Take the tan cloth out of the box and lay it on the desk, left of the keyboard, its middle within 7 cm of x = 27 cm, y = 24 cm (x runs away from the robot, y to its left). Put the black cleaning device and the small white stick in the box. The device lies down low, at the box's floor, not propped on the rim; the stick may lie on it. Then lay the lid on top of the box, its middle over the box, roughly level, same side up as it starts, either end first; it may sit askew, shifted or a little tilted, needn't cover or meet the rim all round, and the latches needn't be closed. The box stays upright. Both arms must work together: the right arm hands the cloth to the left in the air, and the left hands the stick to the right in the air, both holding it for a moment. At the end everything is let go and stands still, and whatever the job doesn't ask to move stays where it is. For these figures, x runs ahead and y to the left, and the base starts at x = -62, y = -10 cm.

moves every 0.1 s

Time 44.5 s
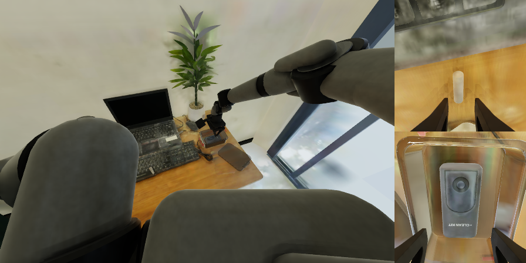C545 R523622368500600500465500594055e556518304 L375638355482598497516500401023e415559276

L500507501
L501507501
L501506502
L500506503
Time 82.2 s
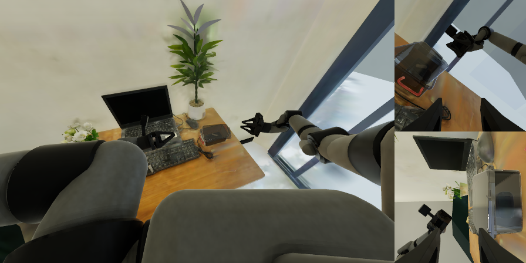C546 R562613376403505525505600499033e589564301 L474595341592501539530436430033e406535259

done
